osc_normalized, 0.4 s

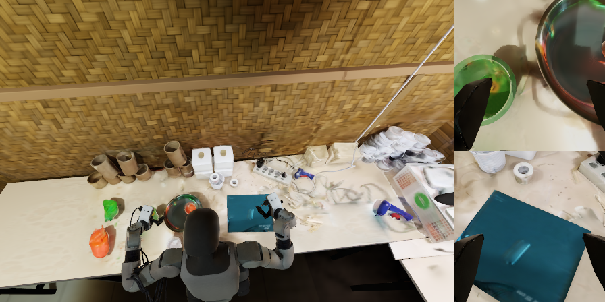R 236 -264 193, 70 37 -61, 42 -90 -6, 82. L 245 296 112, 66 -29 -69, -38 -93 2, 81. Camera -115 -58 1088, 61 -4 -79, -7 -100 -1

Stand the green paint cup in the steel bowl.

[0.000, 0.000, 0.000, 0.000, 0.000, 0.000, -1.00, -0.020, 0.117, 0.000, 0.009, 0.007, 0.084, -1.00]
